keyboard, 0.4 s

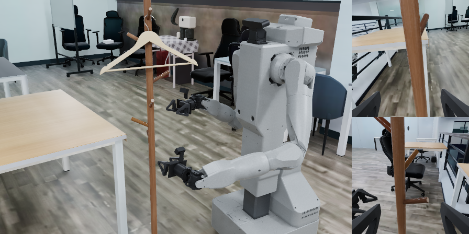R -16 590 1719, -69 1 -72, -72 0 69, 70. L -50 760 1471, -66 -4 75, 75 12 66, 69. Base. Head -4 17. Camera 1549, 0 34 94, 100 0 0

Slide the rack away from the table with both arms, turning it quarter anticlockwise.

R> a25 r24 s60 L> f45 w9 i3 e2 l6 z2
